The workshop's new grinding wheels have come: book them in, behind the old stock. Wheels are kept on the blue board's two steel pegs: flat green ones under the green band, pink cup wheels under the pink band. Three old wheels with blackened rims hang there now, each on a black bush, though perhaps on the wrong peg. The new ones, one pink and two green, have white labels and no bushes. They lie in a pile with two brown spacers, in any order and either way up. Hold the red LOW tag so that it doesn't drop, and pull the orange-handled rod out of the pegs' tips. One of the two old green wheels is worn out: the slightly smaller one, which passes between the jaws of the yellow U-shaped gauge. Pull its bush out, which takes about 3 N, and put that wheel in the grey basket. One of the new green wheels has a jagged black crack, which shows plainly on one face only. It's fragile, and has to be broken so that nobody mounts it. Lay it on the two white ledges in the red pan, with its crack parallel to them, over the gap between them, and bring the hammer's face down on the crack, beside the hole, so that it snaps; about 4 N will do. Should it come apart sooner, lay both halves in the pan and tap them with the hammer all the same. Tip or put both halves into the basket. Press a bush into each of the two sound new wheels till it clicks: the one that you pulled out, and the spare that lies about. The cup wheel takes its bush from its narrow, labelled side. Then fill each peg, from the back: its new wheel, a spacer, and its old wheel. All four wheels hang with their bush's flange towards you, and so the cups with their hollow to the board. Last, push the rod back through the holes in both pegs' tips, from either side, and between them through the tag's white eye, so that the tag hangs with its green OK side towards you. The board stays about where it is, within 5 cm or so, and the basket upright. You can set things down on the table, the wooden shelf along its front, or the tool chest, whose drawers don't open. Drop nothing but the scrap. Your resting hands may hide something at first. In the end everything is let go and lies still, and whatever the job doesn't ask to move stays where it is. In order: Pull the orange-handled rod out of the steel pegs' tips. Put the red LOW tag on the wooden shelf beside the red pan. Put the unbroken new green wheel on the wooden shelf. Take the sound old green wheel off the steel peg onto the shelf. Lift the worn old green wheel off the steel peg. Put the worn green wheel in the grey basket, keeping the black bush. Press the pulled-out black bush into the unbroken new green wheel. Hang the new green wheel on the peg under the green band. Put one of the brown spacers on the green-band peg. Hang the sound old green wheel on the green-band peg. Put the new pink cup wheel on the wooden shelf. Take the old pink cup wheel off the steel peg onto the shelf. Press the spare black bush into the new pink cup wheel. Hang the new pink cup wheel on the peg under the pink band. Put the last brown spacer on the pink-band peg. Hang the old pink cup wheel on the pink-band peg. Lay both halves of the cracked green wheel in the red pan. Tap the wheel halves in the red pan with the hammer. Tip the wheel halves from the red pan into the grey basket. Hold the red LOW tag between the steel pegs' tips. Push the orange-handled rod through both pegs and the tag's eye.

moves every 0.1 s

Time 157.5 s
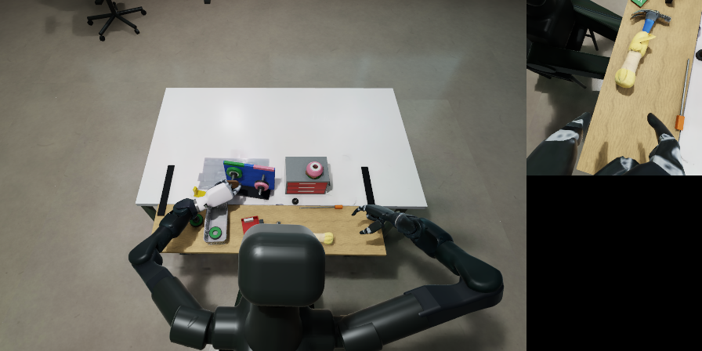C558 R585770364453587485474503596064e636704296 L463784417517536592597477491072e402757328

L502500515
L502501513
L503501513
L502501511
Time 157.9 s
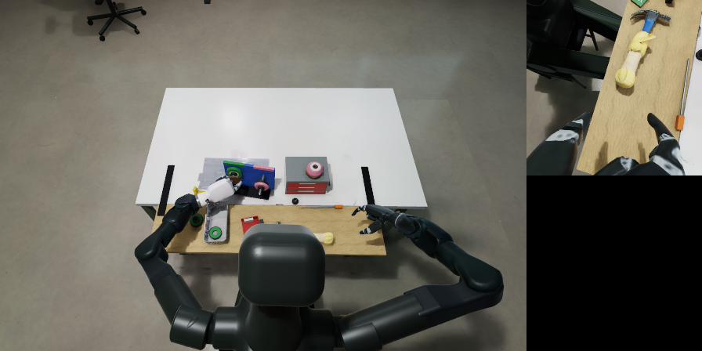C558 R585770364453587485474503596065e636704296 L464784421517536592597477491072e405757332

L502501509
L502501508
L502501507
L502501507
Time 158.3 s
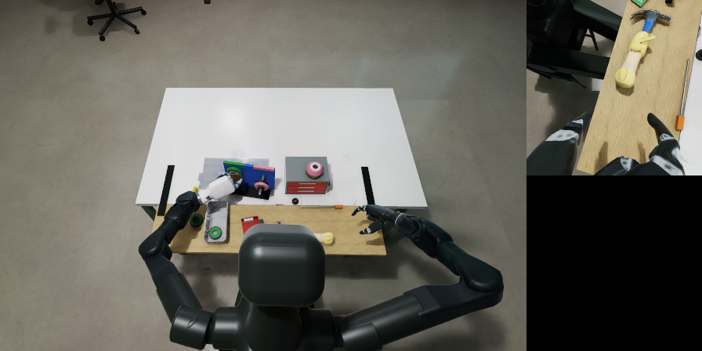C558 R585770364453587485474503596065e636704296 L465784424517536592597477491072e408757334

L501502506
L501502504500500500522
L501502501500500501522
L501501500499500501517
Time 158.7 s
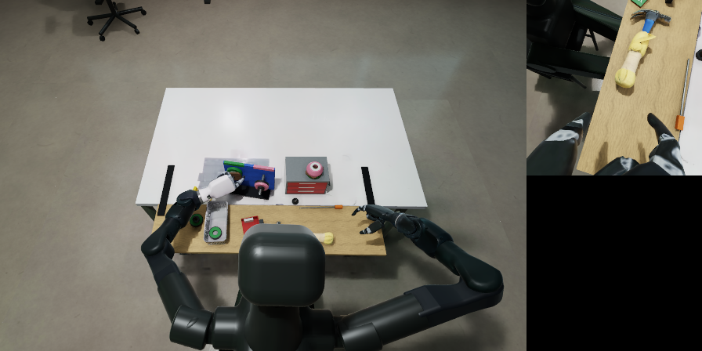C558 R585770364453587485474503596065e636704296 L465785426517536592597478491081e410757335

L500500500500500500505
hold
hold
hold
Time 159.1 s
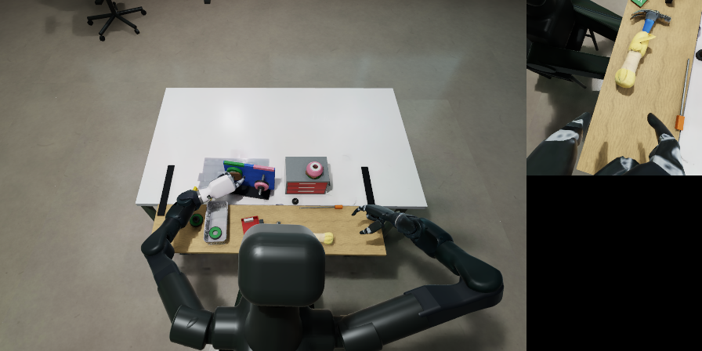C558 R585770364453587485474503596065e636704296 L465785426517537592597478491083e410757335

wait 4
L499500496
L499500492
L498500481
L494502472
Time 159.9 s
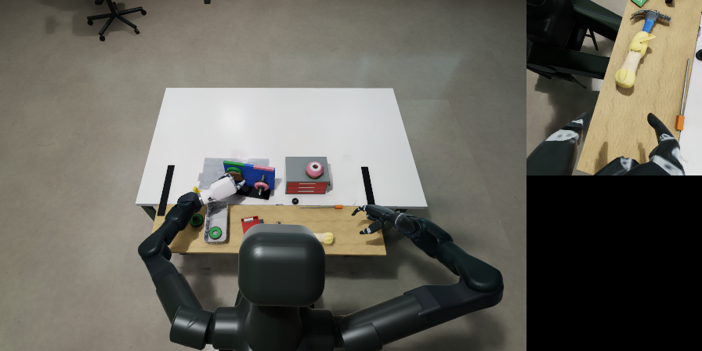C558 R585770364453587485474503596065e636704296 L466784421518536592597478490083e407757333

L492503464
L490504461498499500500
L492504470
L490501475495497497500
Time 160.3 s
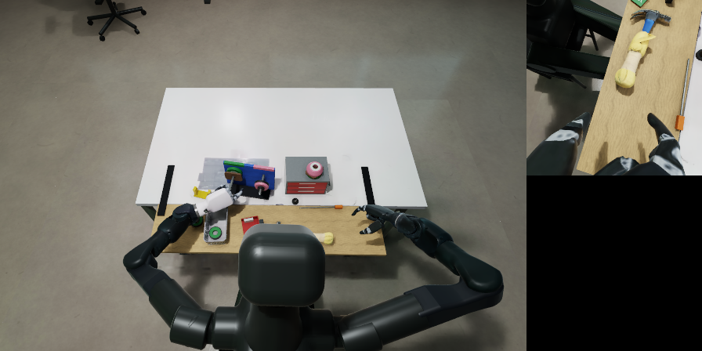C558 R585770364453587485474503596065e636704296 L463785409517537591597477492083e397757323

L488498476492494495500
L484497480489492495500
L483498485486491494500
L483499488486490493495
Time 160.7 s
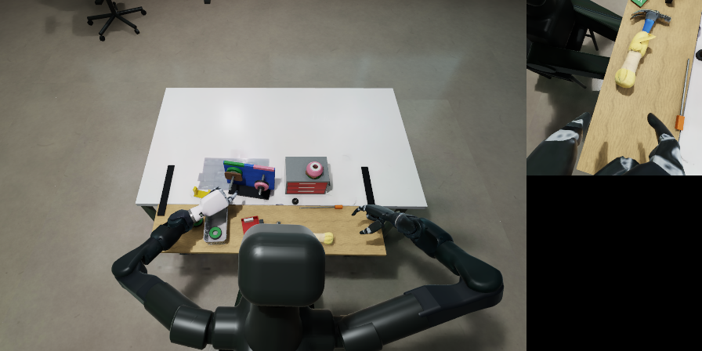C558 R585770364453587485474503596065e636704296 L458783403510550586595468508083e391755317

L483500489486490493495
L483506489485490493493
L483509490486489493494
L483510490486489493493
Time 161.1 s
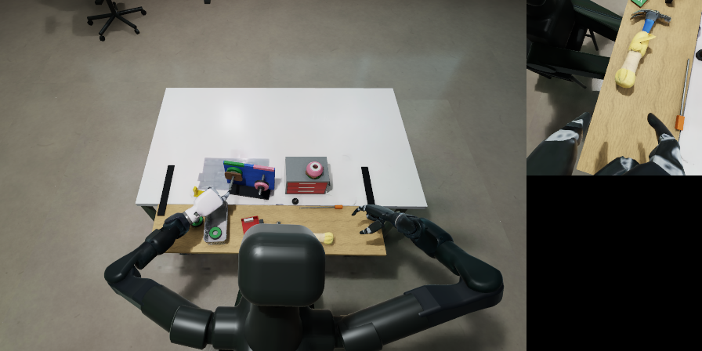C558 R585770364453587485474503596065e636704296 L452785400504566575588463529077e387753312

L484511490485490493495
L483509491485490493494
L483509490486490493500
L483509490486489494493
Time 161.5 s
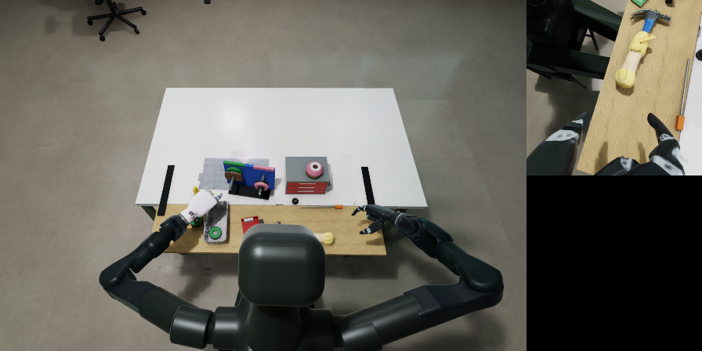C558 R585770364453587485474503596065e636704296 L445788397501581559578463549067e385752309

L483510490486489494495
L483509491486490493493
L483509491486489493495
L482509492486489493493e497501491
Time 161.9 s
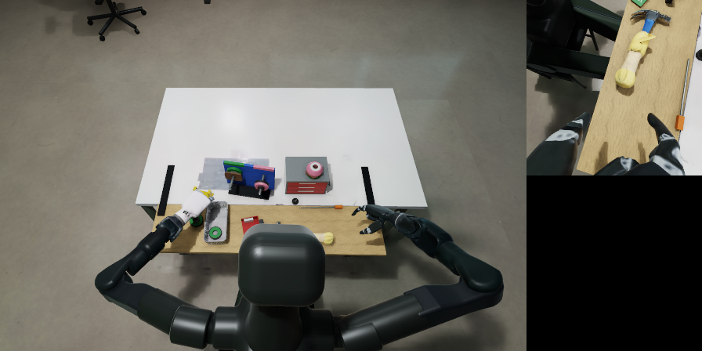C558 R585770364453587485474503596065e636704296 L440791395501590544568467566057e383751307

L483508491486489493495e497501492
L484509491486489493500
L483510492486489493500
L484511493486489493500
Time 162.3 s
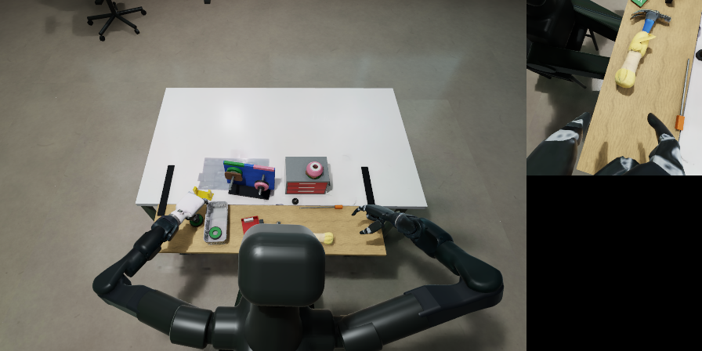C558 R585770364453587485474503596065e636704296 L434795391507597523552477582052e382751305

L484513494486489493500
L487514495486489493500
L489514496488490494500
L492510497492493496500
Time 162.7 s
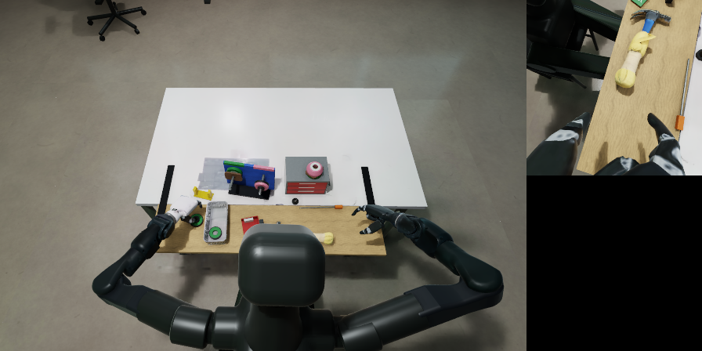C558 R585770364453587485474503596065e636704296 L429799389512599507538489592052e382751305

L494507498493495496500
L496507497493495496500
L496507498494495497500
L496507498494496497500
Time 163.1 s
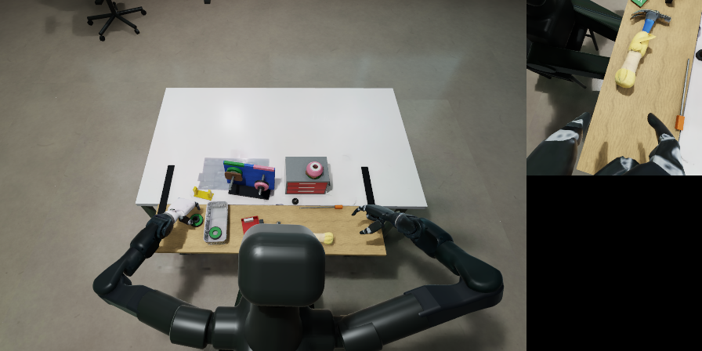C558 R585770364453587485474503596065e636704296 L427802388516599498531497595052e382751305

L497505499496497498500
L497504500497497498500
L499504499496497497500
L499503499497498498500
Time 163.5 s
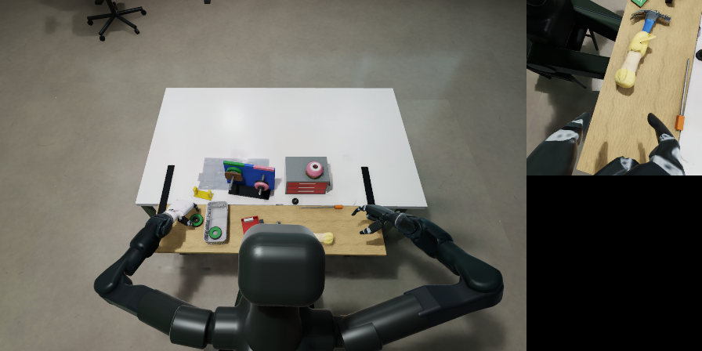C558 R585770364453587485474503596065e636704296 L425804387519598494528501596052e383752305

Le502506500
Le502505499
hold
L499502499
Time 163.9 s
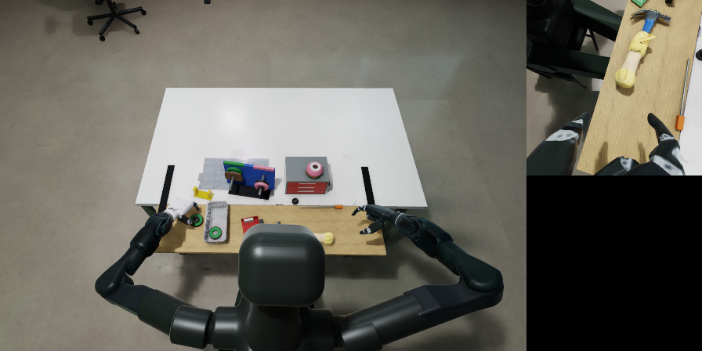C558 R585770364453587485474503596065e636704296 L426803388520598494527500596052e383753305

L499502499
L500501499
hold
hold
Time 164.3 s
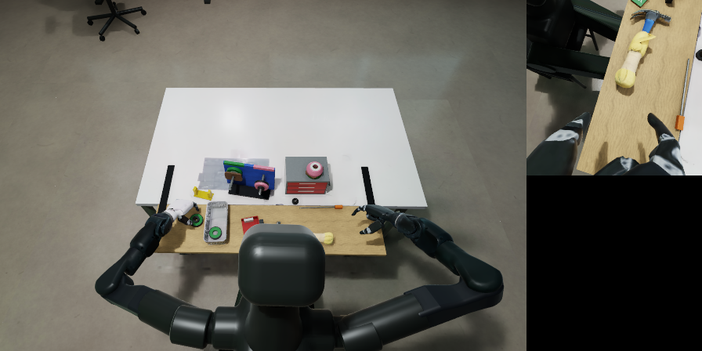C558 R585770364453587485474503596065e636704296 L425804388520598494527501596052e383753305

hold
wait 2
L500503500
L500506500
L500510499499500500491
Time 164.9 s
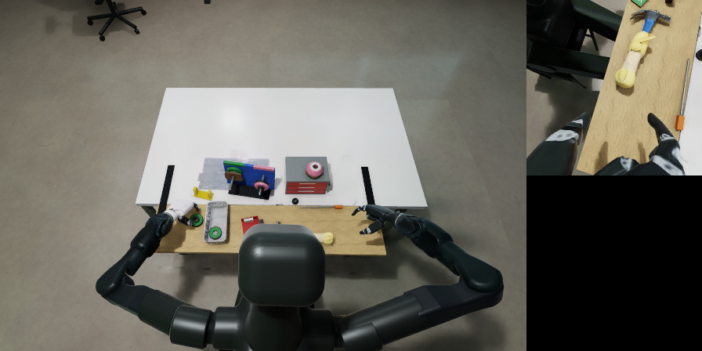C558 R585770364453587485474503596065e636704296 L426805388520598493527501596049e384753305

L500511500500500500491
L500509500
L500508499
L500508500
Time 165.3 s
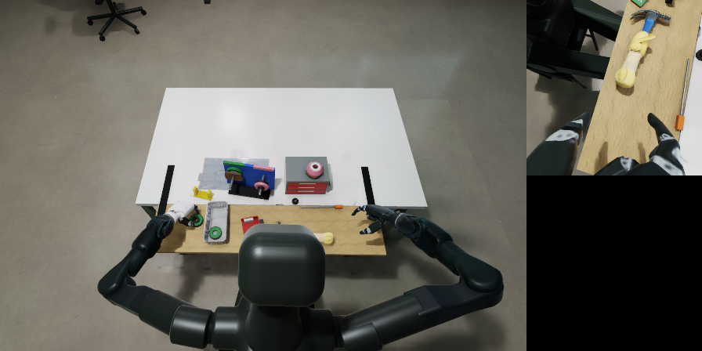C558 R585770364453587485474503596065e636704296 L426808388520598493527501596042e384755305

L500508500
L500506500
L500505500
L500504500
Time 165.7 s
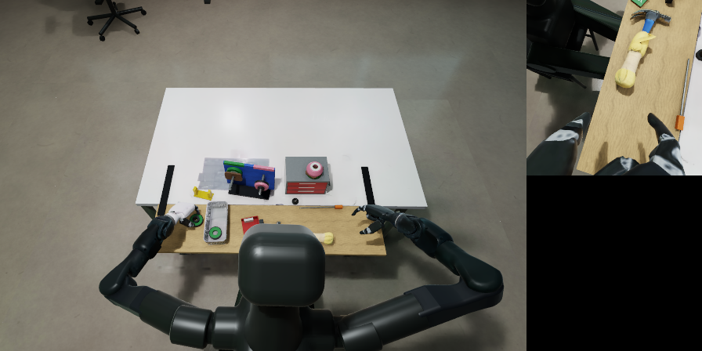C558 R585770364453587485474503596065e636704296 L426810388520598494527501596042e385756305

L500504500499499500489
L499505499499499500489
L500504499500500500468
L499503499499500500473
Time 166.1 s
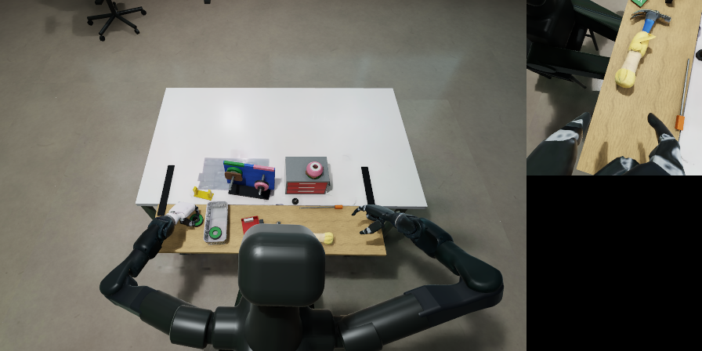C558 R585770364453587485474503596065e636704296 L426810388520598494527500596029e385757305

L499503499499500500477
L499503499499500500477
L499503499499499500477
L500503499
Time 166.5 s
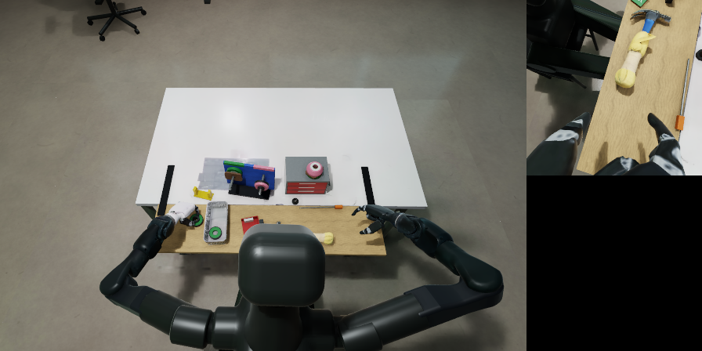C558 R585770364453587485474503596065e636704296 L426810388520598494527500596029e385757305

L499502499
L500502499
L500502499
L499502499
L500502499
L499502499
L499502499
L500502499
L500502499
L500502499
L499502499
hold
L500496499
L500491499
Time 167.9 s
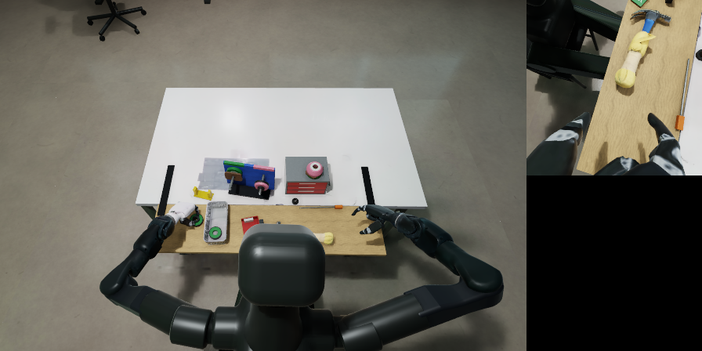C558 R585770364453587485474503596065e636704296 L426810388520598494526501596029e385756305

L500481499501502501490
L502471500503504502490
L503466504509506504490
L505463507514508505490
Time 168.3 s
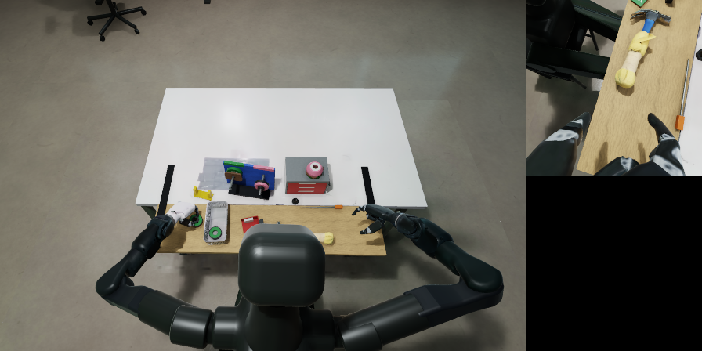C558 R585770364453587485474503596065e636704296 L426805386516599495531500595029e383753304

L506465507516511507490
L507468506516512508490
L508469505516512509490
L508470504516513509490
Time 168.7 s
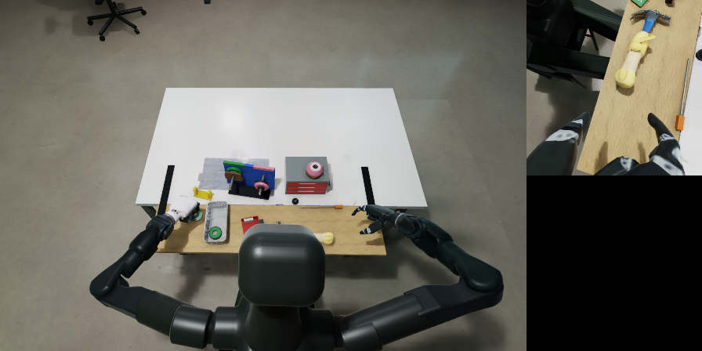C558 R585770364453587485474503596065e636704296 L428796388505599513545486588029e381749303

L508470503516513508490
L508471503516512508490e496494494
L508471503516512508490e496495494
L509471502515513508490
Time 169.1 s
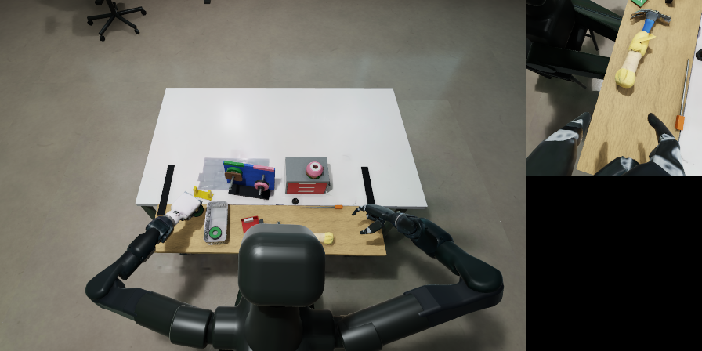C558 R585770364453587485474503596065e636704296 L430789389497595532561477576029e379747301

L509473503515513508490
L511474504516513508490
L516480505516512508490
L520484505516512509490
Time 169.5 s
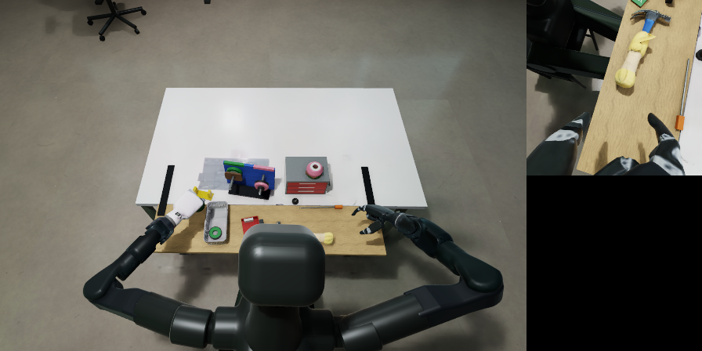C558 R585770364453587485474503596065e636704296 L433783391491585551575472560029e379746301

L523486505515513508490
L526487505514514507490
L526487506515513507490
L525487507515513508490
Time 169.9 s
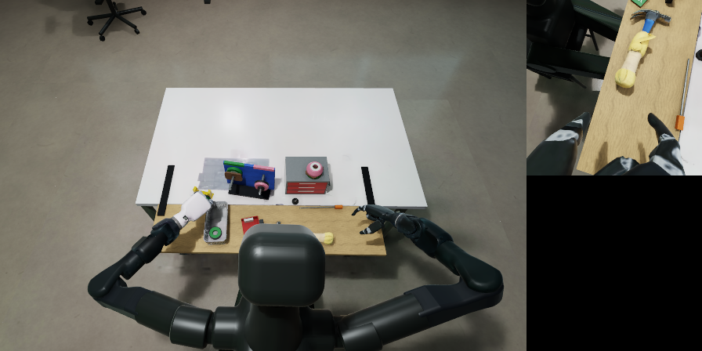C558 R585770364453587485474503596065e636704296 L440781392490573568587473541029e381749303

L525487507515513508490
L525486507515513507490
L524487507515513507490
L523487507515513508490
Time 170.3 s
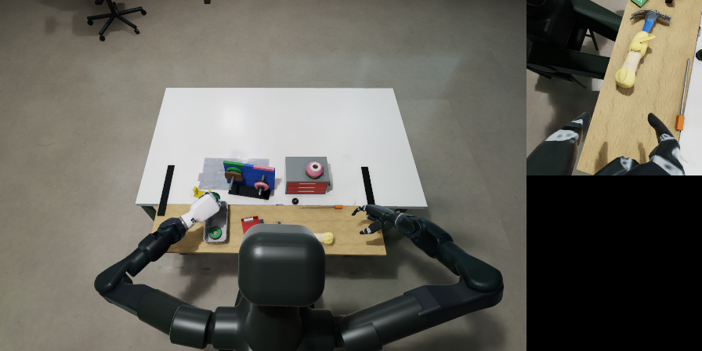C558 R585770364453587485474503596065e636704296 L449780394495557582595478521029e383751306

L523487507515512508490
L523486507515512508490
L523487507515512507490
L522489507515513507490
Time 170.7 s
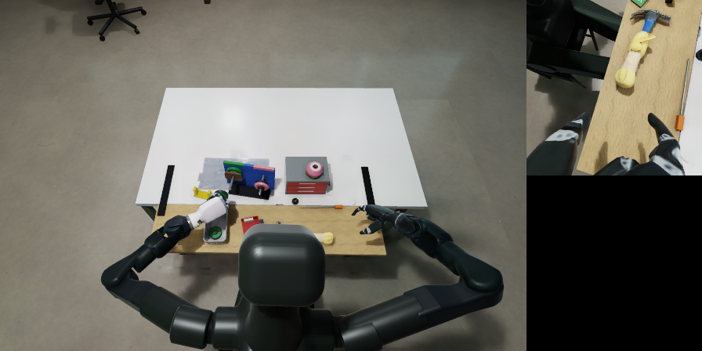C558 R585770364453587485474503596065e636704296 L457779396504540591599488501029e386754310

L521492507514512507490
L518495507513510506490
L513493505510507504490
L509495505507505503490
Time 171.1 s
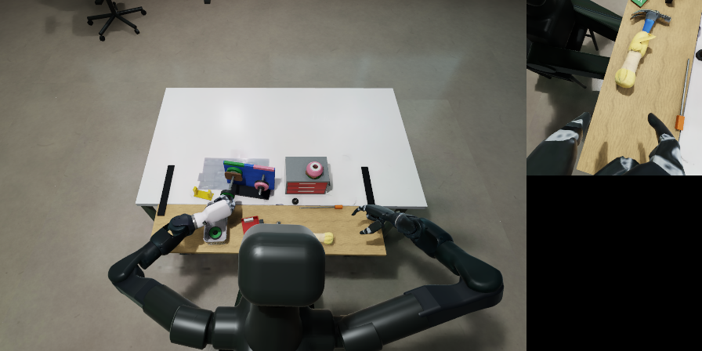C558 R585770364453587485474503596065e636704296 L462780398511528595599497489029e389756314

L507495506505505502490
L506495507505504501490
L505495506505504501490
L503496505504503501490
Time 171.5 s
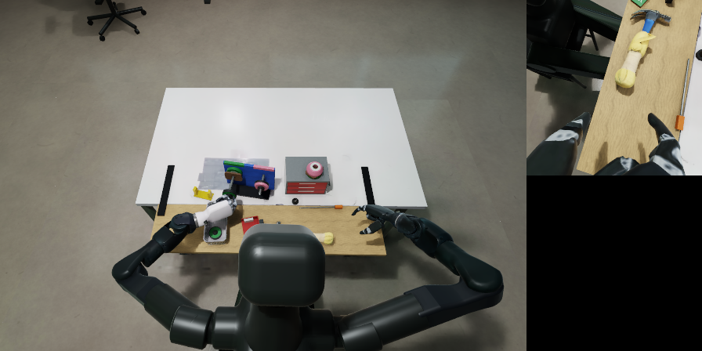C558 R585770364453587485474503596065e636704296 L463782400515524596599500485029e391757316

L501496506503502500490
L501494505
L502492503
L503490501
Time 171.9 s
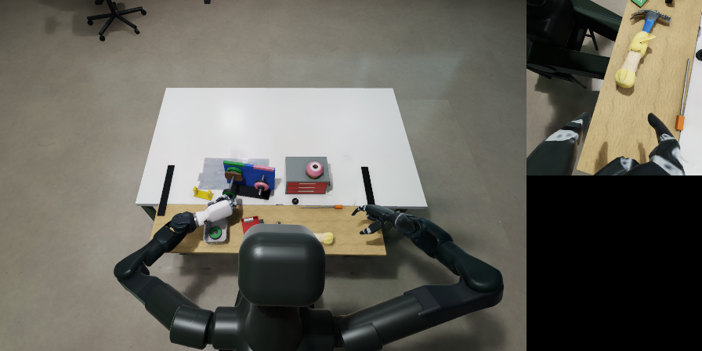C558 R585770364453587485474503596065e636704296 L463784401515524596599500485029e392758317

L502490501
L502490501
L502490501
L501493501
L500495501
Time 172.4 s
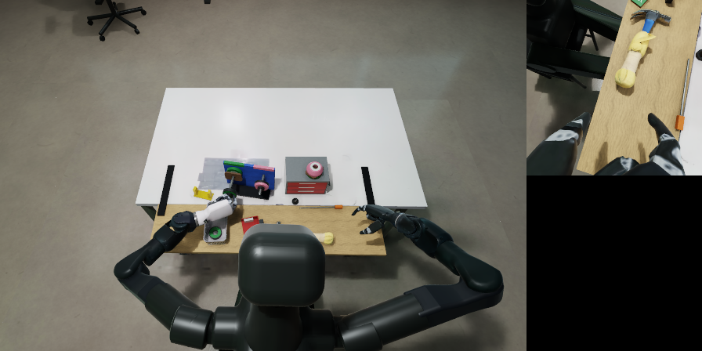C558 R585770364453587485474503596065e636704296 L464782401516523596599500484029e392758317

L501497500
hold
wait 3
L499501502
L499502504502500500490
